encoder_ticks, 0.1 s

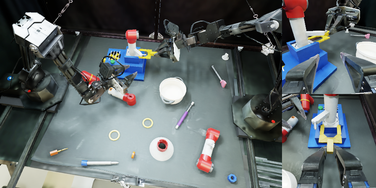R joints -43 15 29 100 38 -128, 224 -20 113, -3 88 -48, 100 4 1, 13. L joints -11 27 51 -61 -84 10, 119 79 98, 75 -66 -2, -66 -75 3, 48. Camera -426 -59 777, 53 9 -84, 15 -99 -2
1563,2214,2382,3188,2480,596,13,1918,2358,2628,1350,1096,2161,48

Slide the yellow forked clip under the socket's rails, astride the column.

1561,2214,2382,3181,2475,602,0,1918,2358,2628,1350,1096,2161,48
